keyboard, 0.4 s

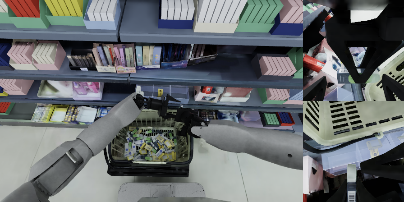R 155 707 350, -12 71 70, -97 -24 7, 11. L 136 698 358, 97 23 -9, -22 66 -72, 75. Base. Camera 1260, 0 87 50, 100 0 0

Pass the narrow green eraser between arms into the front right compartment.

R> d2 f1 w1 l1 x11 L> a48 r14 w4 z2
